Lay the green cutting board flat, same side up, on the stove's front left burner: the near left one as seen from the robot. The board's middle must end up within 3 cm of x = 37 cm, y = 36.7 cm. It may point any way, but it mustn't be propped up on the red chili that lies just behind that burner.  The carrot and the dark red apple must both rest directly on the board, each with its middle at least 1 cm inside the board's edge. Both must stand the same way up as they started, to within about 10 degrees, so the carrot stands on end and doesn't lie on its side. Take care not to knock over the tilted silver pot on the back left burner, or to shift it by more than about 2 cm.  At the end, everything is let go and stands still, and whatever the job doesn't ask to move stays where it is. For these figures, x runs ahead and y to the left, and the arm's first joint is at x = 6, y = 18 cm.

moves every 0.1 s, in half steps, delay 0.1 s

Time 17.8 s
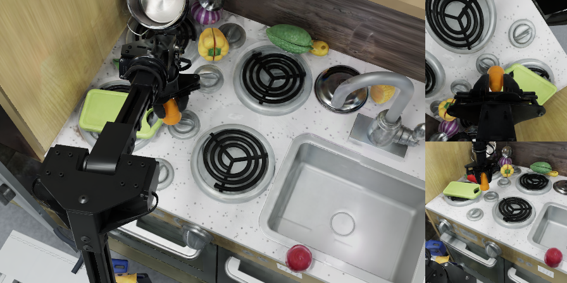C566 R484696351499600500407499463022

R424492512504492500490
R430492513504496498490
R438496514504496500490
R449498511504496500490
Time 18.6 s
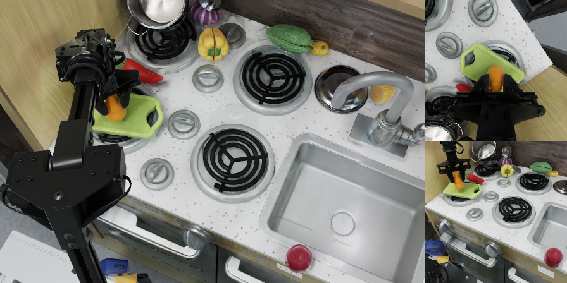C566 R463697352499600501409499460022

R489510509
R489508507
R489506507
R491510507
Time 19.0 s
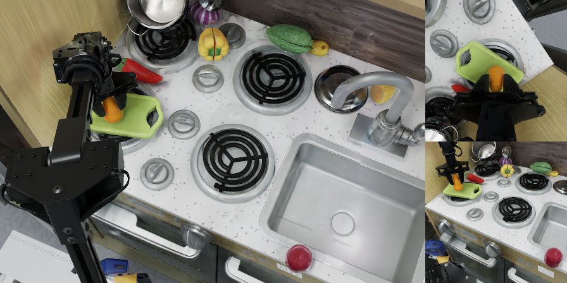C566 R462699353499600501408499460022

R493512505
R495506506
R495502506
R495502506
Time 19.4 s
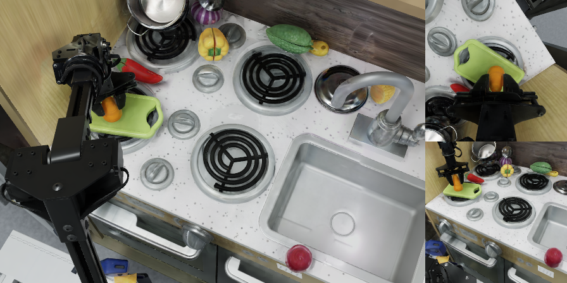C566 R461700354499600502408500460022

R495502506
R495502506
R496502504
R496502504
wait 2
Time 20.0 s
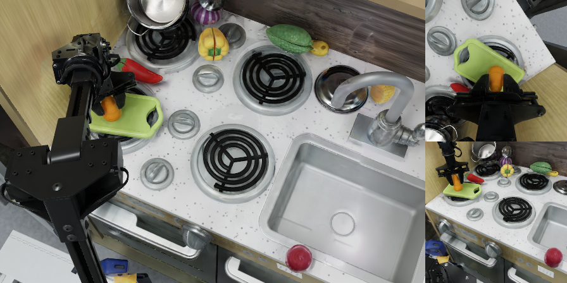C566 R461700354499600503408500460022

R498502500500498500514
R500502500500498500514
R498502500500498500511
R502496500
R502496500
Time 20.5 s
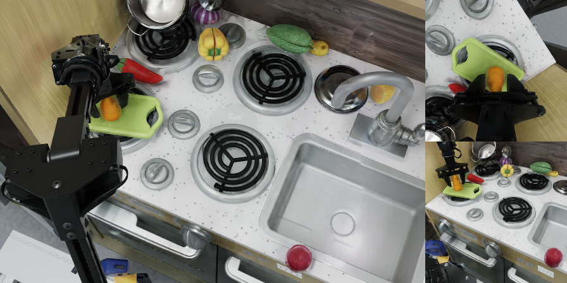C566 R461701354499600503409500460035

R500496500
hold
R500484500500500500516
R500474500500500500516
R500444500502498500509
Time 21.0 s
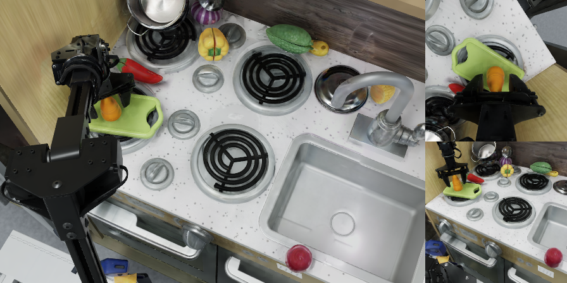C566 R461701354499600502409500460046

R502416500502494500500
R523424488506490499500
R546450469506488499500
R551468459502492498500
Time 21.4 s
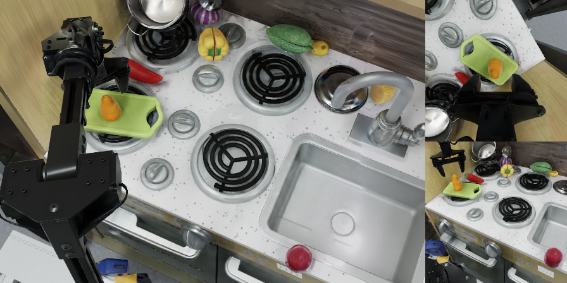C566 R461689353499600505412501453051

R561486456500496498500
R563496452502492498500
R564502450502492496500
R563500452504494496500
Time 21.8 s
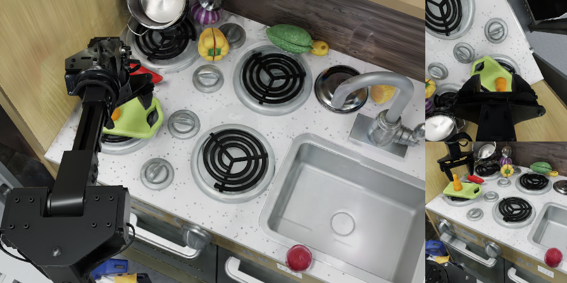C566 R470688345499600504415501447051

R563502452502492498500
R563502452502494498500
R563502452504496498500
R562504450504494498500
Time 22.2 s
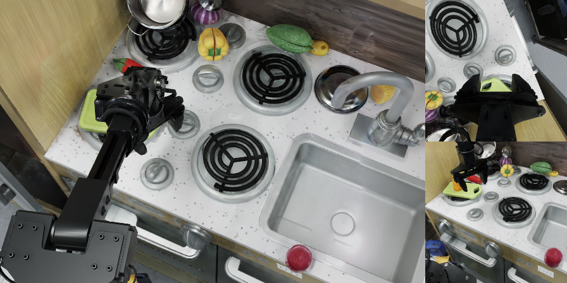C566 R484689335501600505420504440051

R561504452504494498500
R562504450502494498500
R562504450504494498500
R560504450504496498500
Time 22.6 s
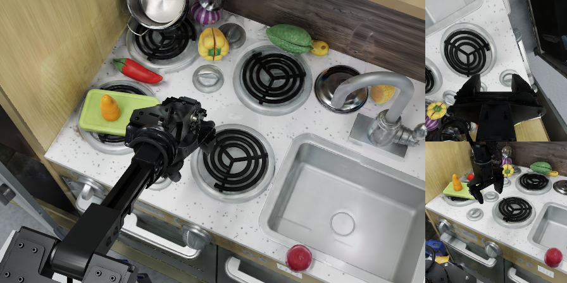C566 R496691325502600507426506433051

R560504450504496498500
R560504450504496498500
R558504450502496498500
R558504450502496498500
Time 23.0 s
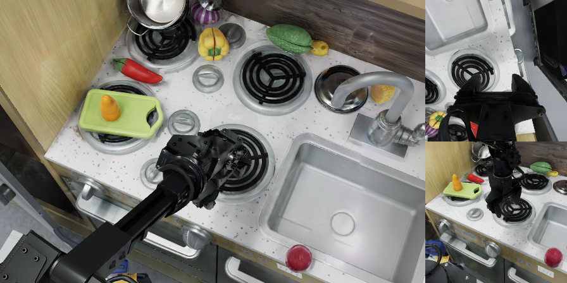C566 R507693316503600509432508427051

R558506448504496496500
R558506448504496498500
R558506448502496498500
R560508448502496498500
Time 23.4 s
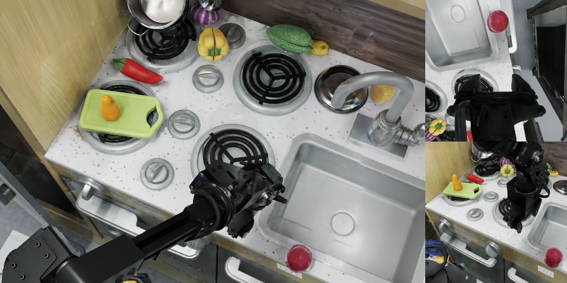C566 R519693307504599511438511422051

R555510452502496500500
R536506468
R531506477
R532508479502500496500
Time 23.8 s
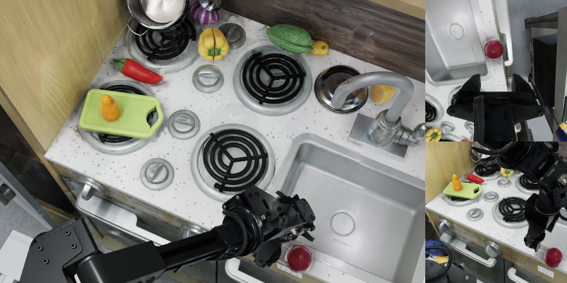C566 R526696299503599511442510420051

R533508477
R528504479
R524504482
R522502486502502498500
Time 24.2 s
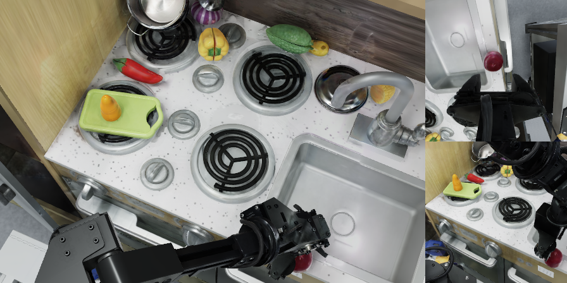C566 R531698295503599511442511419051

R515500492
R513504495
R510508499
R508510497
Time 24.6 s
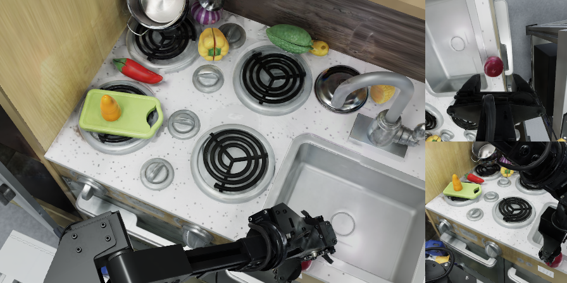C566 R533699294504599512443512419051

R506510497
R506506499
R502502496
R502498496
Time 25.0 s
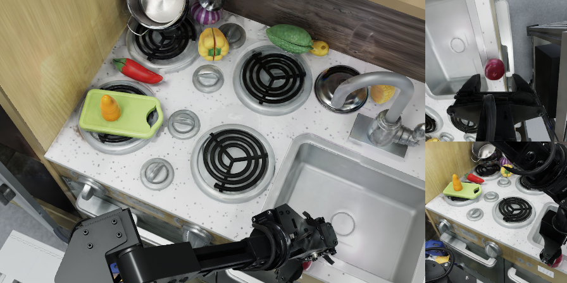C566 R533701295504599512443512419051

R504498496
R504498496
R502498496
R502498496
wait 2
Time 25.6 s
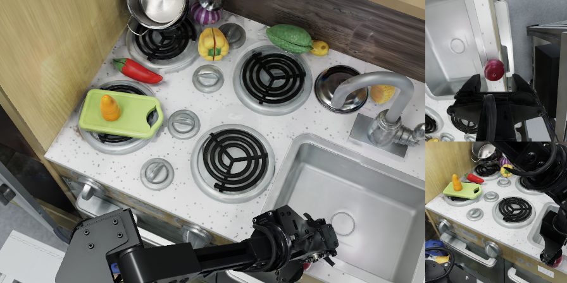C566 R534701294504599512442512419051

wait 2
R502510500
R504520502
R502526502
R500526502
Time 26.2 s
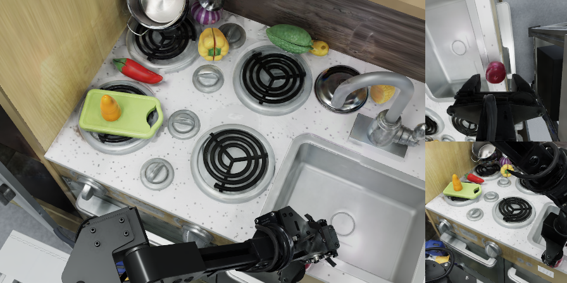C566 R535703295506599513442514420051

R498524502
R498520502
R498516502
R496516502
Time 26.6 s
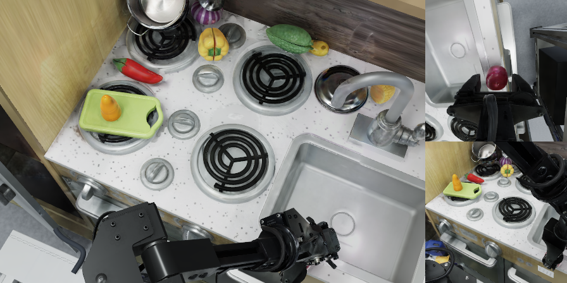C566 R536706295506599513441514420051

R496518502
R496518502
R494514501
R494508501500498504460
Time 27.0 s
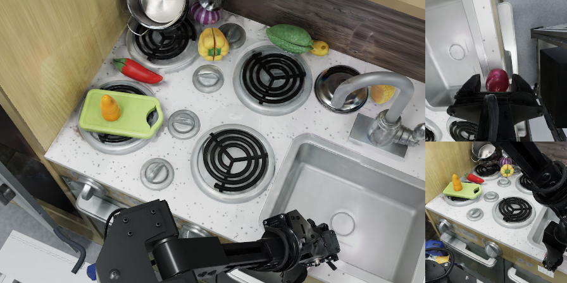C566 R536709295507599513441514420051

R494506499500498504460
R494506499500498502463
R496504502500500502465
R494506499498500504465
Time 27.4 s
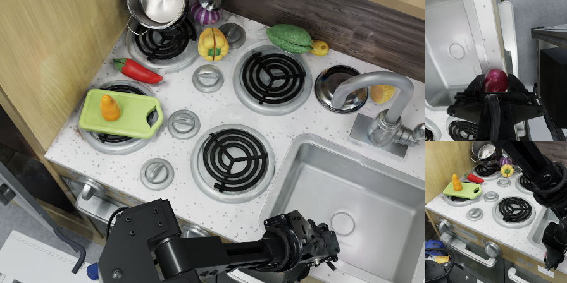C566 R536709295506599514442515420036

R496504500500500502465
R496504500
R496502500
hold
R496502500
hold
R498488500498498502490
R498476500496496502490
R489446511496494502490
R484420522498492498490
R473434541501492494490
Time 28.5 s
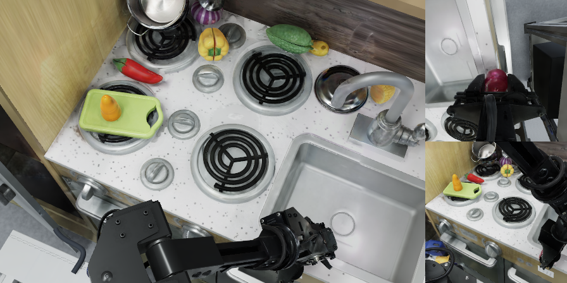C566 R533707294500599510442508419036

R464462552499494492490
R454474557498492496490
R470480537500492496490
R470484535500492496490
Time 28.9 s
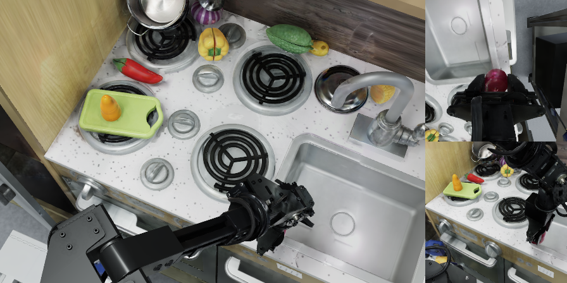C566 R526699304501600510444509418036

R457488544498494498490
R444490552498490498490
R464490534498492498490
R464488534500494498490
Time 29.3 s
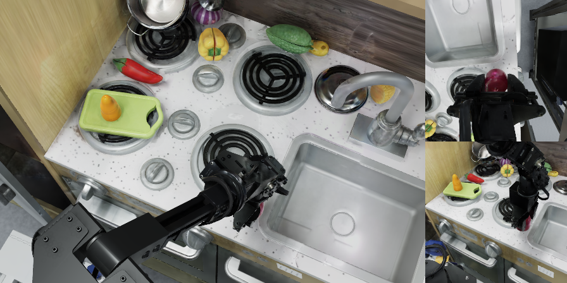C566 R517699313501600509447508416036

R455488543500496498490
R446488555498490498490
R466488537500492498490
R470488539502494496490
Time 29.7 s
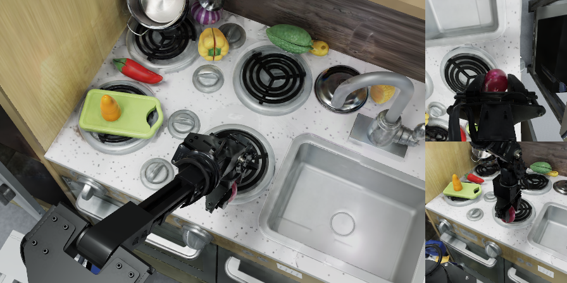C566 R507699319499600507448505414036

R459490548500496498490
R447488559500490498490
R467490541500492498490
R468490539500494498490
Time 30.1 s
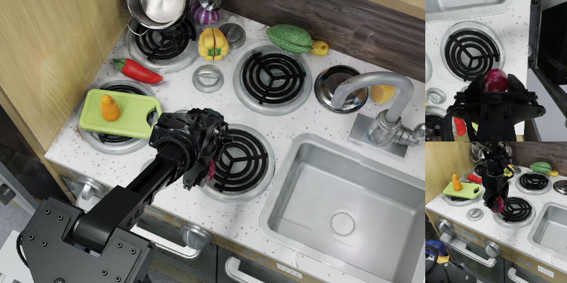C566 R499698327499600506450505413036

R457490548500496498490
R445488559500492498490
R466490539500494498490
R465490541502494498490
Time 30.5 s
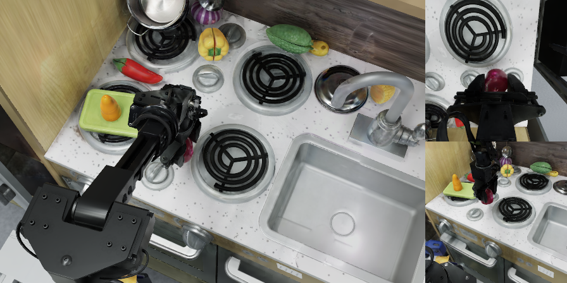C566 R491698335498600504452503412036

R456488550500496500490
R443490558500492500490
R464492538502494498490
R466492537502494498490
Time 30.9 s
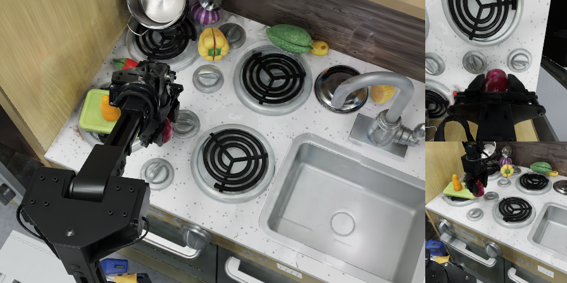C566 R484698343498600503453501412036

R464492540
R459494542
R466494535500496500490
R479492526
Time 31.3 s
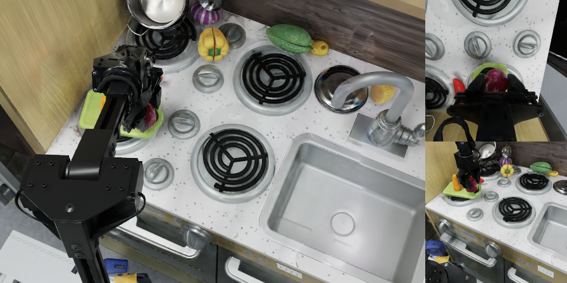C566 R476699350497600502455500411036

R486498521
R486502517
R488504515
R490502515
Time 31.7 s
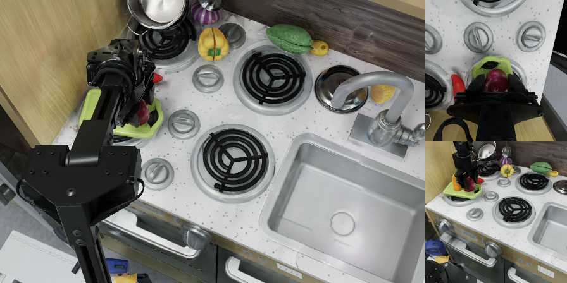C566 R473701352497600500456498410036

R490500515
R492494515506498499490
R495498513506498499490
R495504512
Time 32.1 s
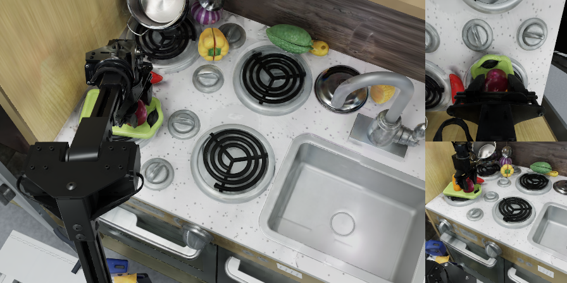C566 R473702353497600499456498410036

R495504512
R495502510
R497500508
R495500508
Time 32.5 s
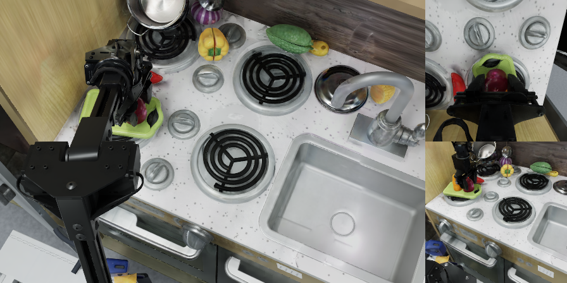C566 R472702353497600501455499411036

R495500508
R497500506
hold
hold
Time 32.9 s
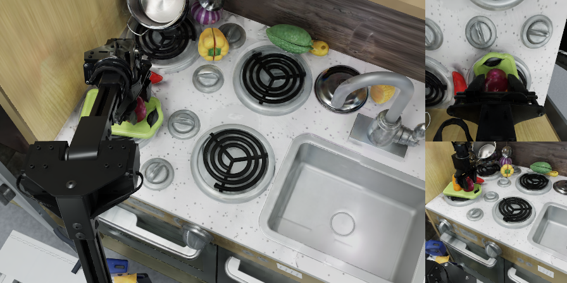C566 R472702354497600502456500410036

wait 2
R500500500500500500514
R500500500500500500510
R500502498500500500507
R502492500
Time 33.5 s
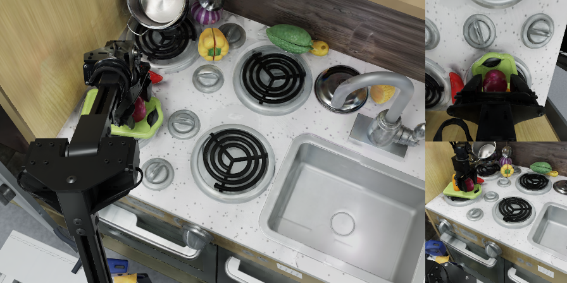C566 R472704354497600500456499410045

R502490502
R502494502
R502484500500500500506
R502472500500500500506
R500440500
R502414500
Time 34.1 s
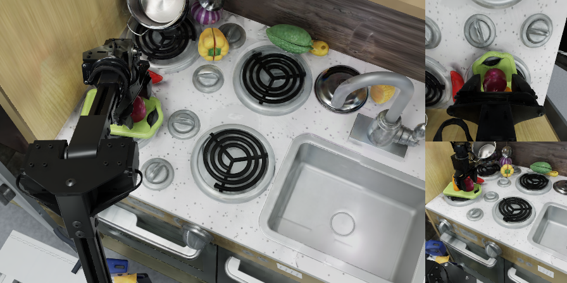C566 R472701354497600500457499410050

R510402497
R517406490
R517432488
R517454492
